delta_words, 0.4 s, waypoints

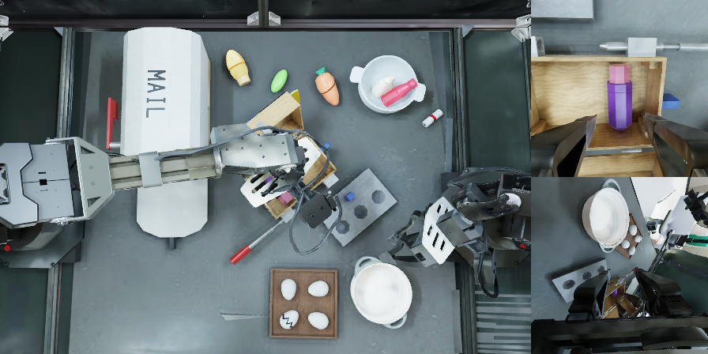R 227 710 -49, -53 73 -43, -55 -68 -49, 44. L 27 777 80, -2 99 -11, -77 -8 -63, 45. Camera 851, 1 99 11, 100 -1 0

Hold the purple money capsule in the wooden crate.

R left 2 up 1 tipaway 0 open 1 L left 4 down 32 away 3 tipaway 0 open 1
